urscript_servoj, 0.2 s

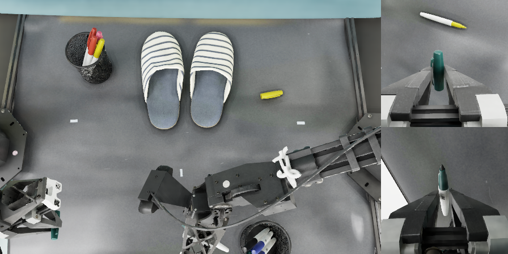R joints 16 17 7 18 55 27, -173 -37 92, -29 11 -95, 89 -33 -31, 10. L joints -35 -31 51 2 38 36, -161 227 163, -30 -45 -84, -36 87 -33, 11. Camera -159 -21 784, 28 1 -96, 2 -100 -1
servoj([0.2762, 0.3048, 0.1249, 0.3101, 0.9613, 0.4698]) # right
rq_move(215) # right
servoj([-0.6106, -0.5446, 0.8898, 0.0270, 0.6616, 0.6278]) # left
rq_move(213) # left

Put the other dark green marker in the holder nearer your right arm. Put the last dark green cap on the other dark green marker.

servoj([0.2869, 0.1919, 0.2014, 0.2753, 0.8436, 0.3706]) # right
rq_move(255) # right
servoj([-0.5573, -0.5763, 0.8507, 0.0219, 0.5445, 0.5506]) # left
rq_move(255) # left
